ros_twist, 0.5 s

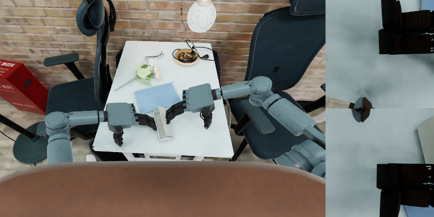R 394 -134 62, -16 -30 -94, -44 -83 34, 144, tips -79 -42 124, -124 -202 94, -100 -217 86, -14 -81 62, 5 -92 53. L 351 138 17, -20 22 -96, 62 -72 -30, 145, tips -82 47 121, -117 209 88, -91 221 84, -12 82 61, 8 92 53. Base. Head 0 56. Camera 61 -2 640, 57 0 -82, 0 -100 0

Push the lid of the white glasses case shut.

right_twist: {linear: {x: -0.014, y: 0.051, z: -0.008}, angular: {x: 0.00, y: -0.01, z: 0.01}}
right_gripper: {position: 0.145}
right_thumb: {thumb_x: 0.000, thumb_y: 0.000, thumb_z: 0.000}
right_index: {index_x: 0.000, index_y: 0.000, index_z: 0.000}
right_middle: {middle_x: 0.000, middle_y: 0.000, middle_z: 0.000}
right_ring: {ring_x: 0.000, ring_y: 0.000, ring_z: 0.000}
right_little: {little_x: 0.000, little_y: 0.000, little_z: 0.000}
left_twist: {linear: {x: 0.002, y: -0.004, z: 0.001}, angular: {x: 0.00, y: -0.01, z: 0.00}}
left_gripper: {position: 0.147}
left_thumb: {thumb_x: 0.000, thumb_y: 0.000, thumb_z: 0.000}
left_index: {index_x: 0.000, index_y: 0.000, index_z: 0.000}
left_middle: {middle_x: 0.000, middle_y: 0.000, middle_z: 0.000}
left_ring: {ring_x: 0.000, ring_y: 0.000, ring_z: 0.000}
left_little: {little_x: 0.000, little_y: 0.000, little_z: 0.000}
cmd_vel: {linear: {x: 0.000, y: 0.000}, angular: {z: 0.000}}
head: {pan: 0.00, tilt: 0.00}
